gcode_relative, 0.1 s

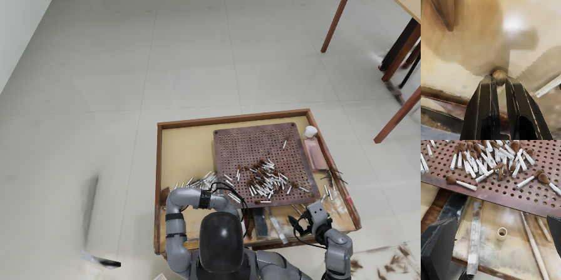R 169 -272 160, 73 33 -60, 41 -91 -1, 80. L 171 -42 12, 9 -11 -99, 79 62 1, 8. Camera -111 25 1011, 57 2 -82, 1 -100 -2

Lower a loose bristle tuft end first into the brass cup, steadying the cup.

T2 G91 G1 X-0.5 Y-0.1 Z6.9 A-0.1 B0.1 C0.0 S5.4
